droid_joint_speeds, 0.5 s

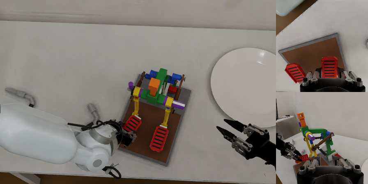R joints -21 -1 -53 111 74 16 -22, 431 -214 221, 58 72 -37, 72 -67 -17, 34. L joints -31 -62 111 -109 67 4 37, 450 54 74, 46 -26 -85, 52 85 2, 42. Camera 113 -1 1092, 42 3 -91, 8 -100 0

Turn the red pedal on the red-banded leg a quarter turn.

[0.00, 0.00, 0.00, 0.00, 0.00, 0.00, 0.00, 0.61, 0.15, -0.08, -0.18, 0.00, -0.26, 0.23, 0.39, 1.00]
